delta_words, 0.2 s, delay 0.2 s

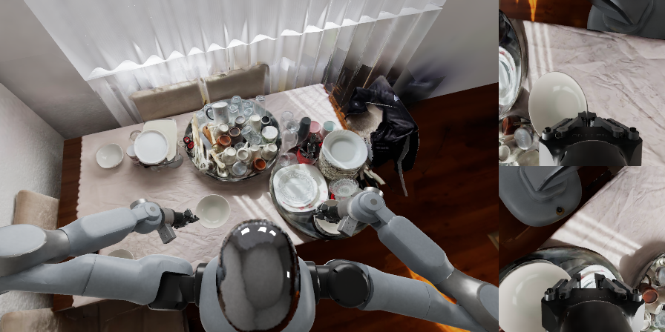R 241 1051 315, -37 91 20, -79 -42 44, 23. L -233 1084 310, 39 89 23, -78 45 -44, 2. Camera 1266, -2 89 46, 100 2 0

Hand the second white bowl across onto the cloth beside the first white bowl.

R right 111 down 12 near 39 tipnear 1 cw 19 tipright 2 open 1 L left 113 down 22 near 50 ccw 17 close 2
